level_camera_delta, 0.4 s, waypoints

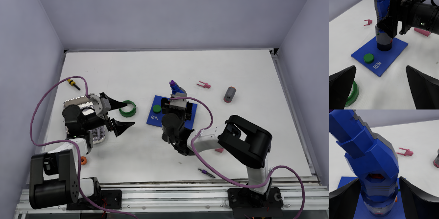R 65 829 513, 22 4 97, 98 -2 -22, 65. L -138 796 437, 91 0 40, 40 -1 -91, 86. Camera 969, 0 87 50, 100 -1 0

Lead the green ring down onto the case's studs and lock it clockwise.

R498492500503502504501 L500500500500500500501
